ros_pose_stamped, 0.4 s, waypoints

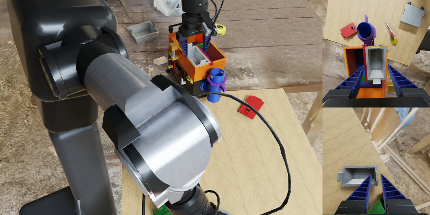R 150 -513 57, 32 -38 -87, -77 -64 -1, 30. L 427 42 212, -1 -24 -97, -100 6 0, 71. Camera -108 -718 895, 32 61 -73, 89 -46 0
right_pose: {position: {x: 0.1502, y: -0.5127, z: 0.0574}, orientation: {x: 0.874, y: -0.413, z: 0.234, w: 0.107}}
right_gripper: {position: 0.0297}
left_pose: {position: {x: 0.4269, y: 0.0419, z: 0.2118}, orientation: {x: 0.679, y: -0.724, z: 0.083, w: 0.088}}
left_gripper: {position: 0.0712}

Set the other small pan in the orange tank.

right_pose: {position: {x: 0.1507, y: -0.5131, z: 0.0563}, orientation: {x: 0.874, y: -0.413, z: 0.234, w: 0.107}}
right_gripper: {position: 0.0258}
left_pose: {position: {x: 0.4269, y: 0.0418, z: 0.2118}, orientation: {x: 0.679, y: -0.724, z: 0.082, w: 0.088}}
left_gripper: {position: 0.0714}
